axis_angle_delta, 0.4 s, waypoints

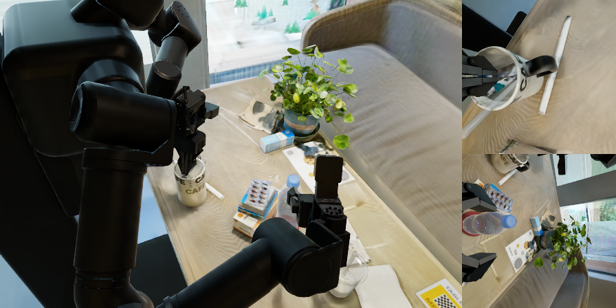R 349 -281 263, 39 77 -50, 89 -45 0, 61. L 155 25 131, -17 -12 -98, 62 -79 -1, 3. Camera -25 -693 899, 29 66 -70, 91 -40 0

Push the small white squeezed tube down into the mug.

right position: 0.0 0.0 0.0; rotation: -0.68 -0.58 -0.45 0.2; gripper: 6.2
left position: 0.0 0.3 -0.9; rotation: 0.45 0.89 0.03 0.2; gripper: 0.3
